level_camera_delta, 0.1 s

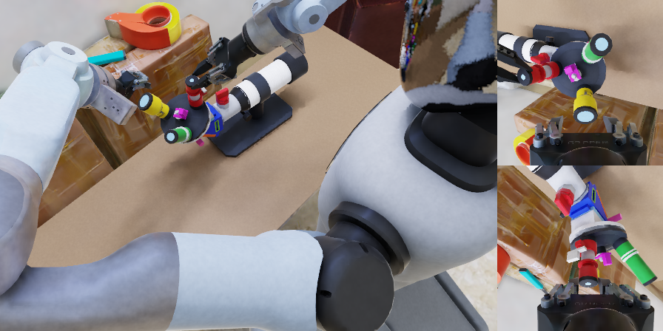R -118 657 610, -73 68 2, 7 11 -99, 30. L -236 674 572, 14 82 56, -58 53 -62, 64. Camera 1415, 0 86 51, 100 0 0

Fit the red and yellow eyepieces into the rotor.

R500505501500500500470 L500500500500500500501
